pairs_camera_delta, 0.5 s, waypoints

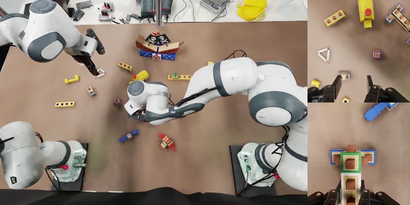R -50 48 931, 5 30 95, -98 -14 10, 32. L -300 -166 756, 4 31 95, 54 79 -28, 50. Camera 946, -4 -32 -95

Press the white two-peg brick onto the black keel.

R: position x=+0 y=+0 z=+0 grip=+18 | L: position x=+80 y=-41 z=+79 rotation rx=+1.2 ry=+9.5 rz=+29.4 grip=+28
